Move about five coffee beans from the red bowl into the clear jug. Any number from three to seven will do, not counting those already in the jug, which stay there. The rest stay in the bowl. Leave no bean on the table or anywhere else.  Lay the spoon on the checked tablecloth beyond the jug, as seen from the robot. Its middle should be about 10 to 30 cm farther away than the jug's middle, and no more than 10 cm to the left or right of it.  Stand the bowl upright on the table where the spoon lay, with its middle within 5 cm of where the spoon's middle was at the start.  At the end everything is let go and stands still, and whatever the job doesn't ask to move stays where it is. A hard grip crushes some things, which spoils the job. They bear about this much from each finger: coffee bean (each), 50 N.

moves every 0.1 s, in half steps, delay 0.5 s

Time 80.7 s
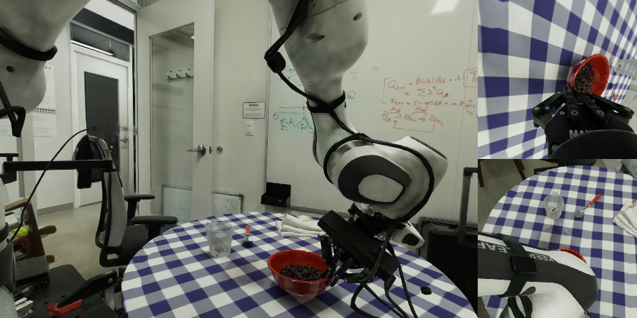C505 R551584384468589533438454564006e493445322

R507508496501490502494
R507508496501490502494
R507508496501490502494
R505508497501492502494
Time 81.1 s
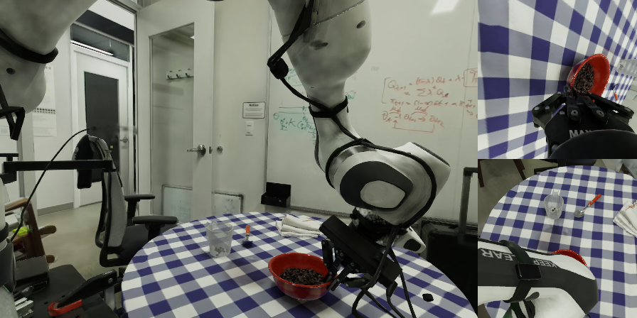C505 R552586384468589534438454564006e494447322

R503508497501494502494
R501506496
R499506496
R498504494
R498504494
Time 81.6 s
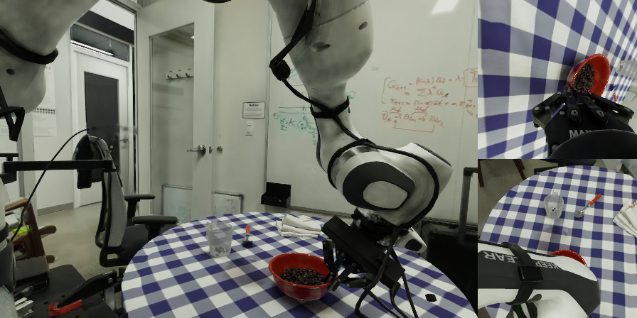C505 R552586384467588533437453562006e495448322

R497504497
R497502497
R497502497
R497502497
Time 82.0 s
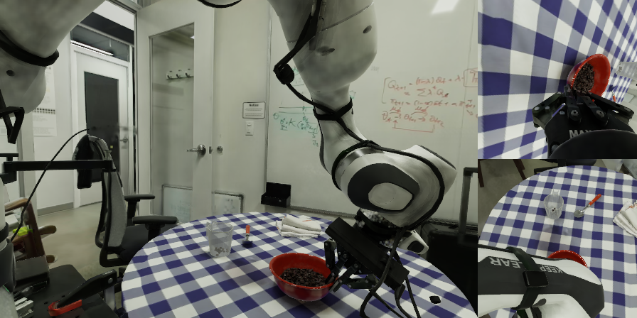C505 R553586384465588533436452560006e495449322

R497502497
R497502497
R497502497
R497502497498500501530
R497502497498500501530
R497502497498500501529
R500496506500502500520
R502488514502502499510
R504488515
R504488514
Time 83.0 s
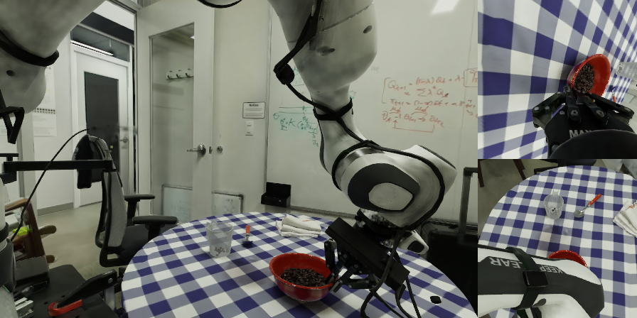C505 R552587383465588532436453560017e496449322

R505488511
R504488509
R503490505
R503494503
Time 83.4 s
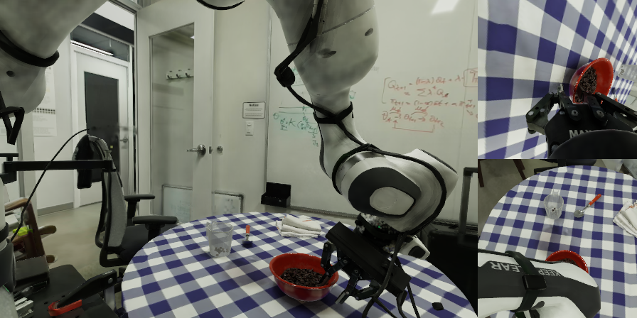C505 R552588382465588531436453561037e496450322

hold
R506480492
R512460484
R522428474498500499540
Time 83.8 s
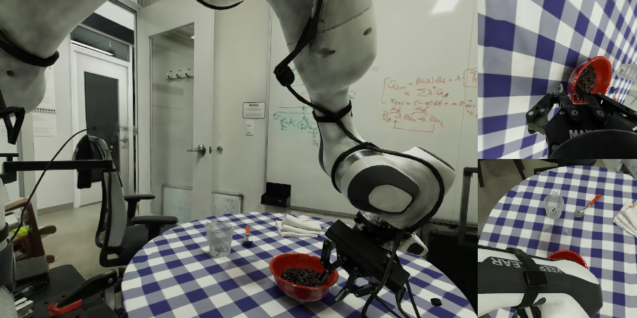C505 R552587384465588532435453560037e496449322

R526400464498500499540
R515384461493498496540
R504380462488498493540
R488396464485498490530
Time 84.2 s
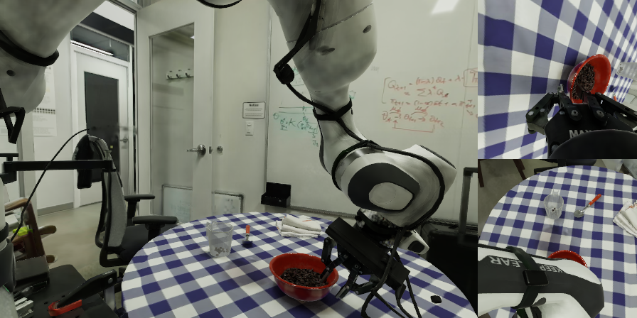C505 R554585384466588532436453561037e495448322

R478412464481498491520
R472438466481496492511
R475456467484496494500
R478478471487496497500
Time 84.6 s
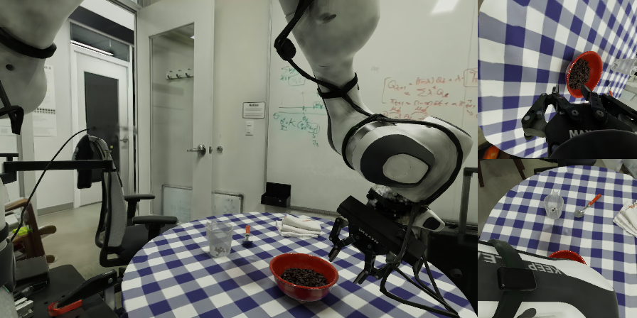C505 R559573382469589532435455562063e491442320

R483494474489496499500
R487504474492496500500
R490506478492496500500
R491506480492496500500
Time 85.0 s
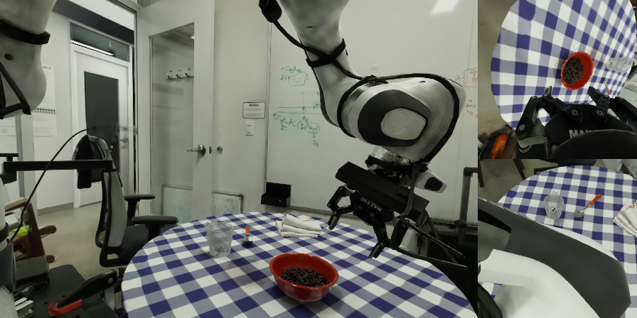C505 R559558380475593528433462564088e484432320

R493506481494496500500
R492504486
R496500491
R497498495
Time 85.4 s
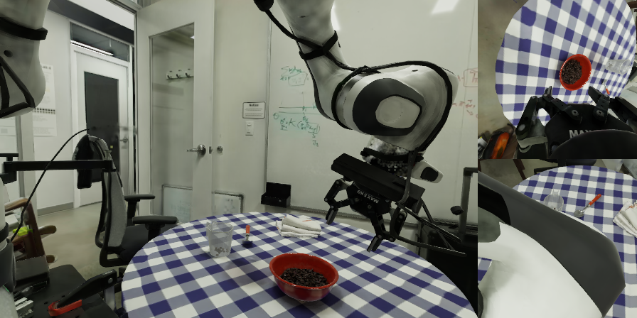C505 R558556379475593527433464565088e482429320

hold
hold
hold
hold
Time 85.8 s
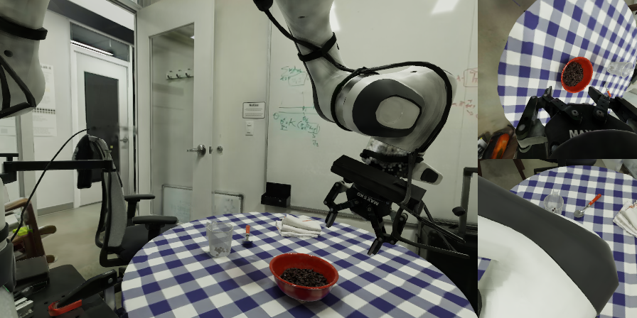C505 R557557377475594524432466565088e481429321

hold
hold
hold
hold
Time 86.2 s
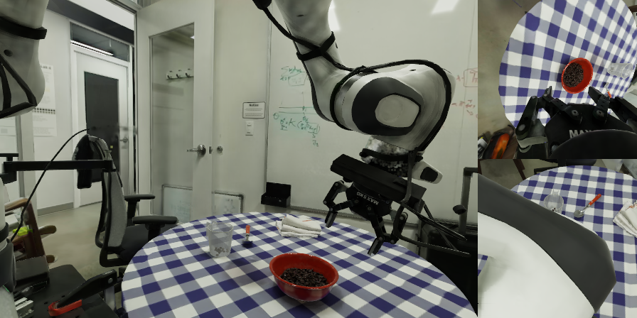C505 R557557377475594523432466564088e481429321

hold
hold
hold
hold
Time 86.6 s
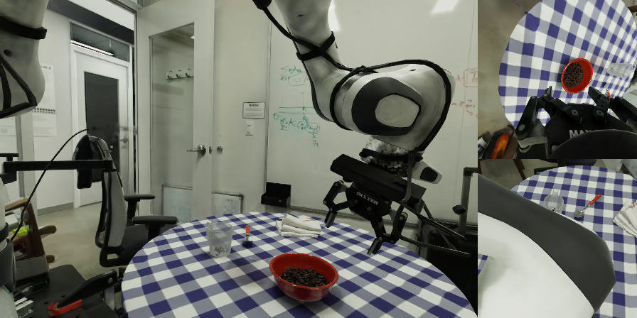C505 R556557376475594523432466564088e481429321

hold
hold
hold
hold
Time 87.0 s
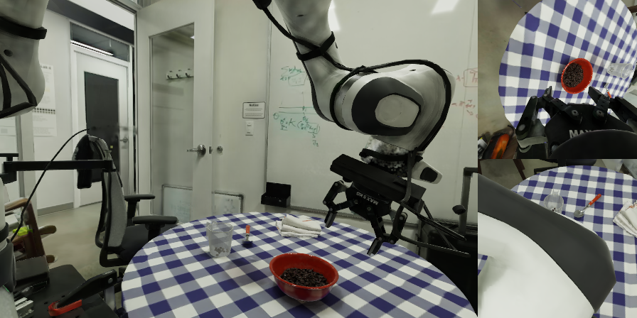C505 R556557376475594523432466564088e481429321

done
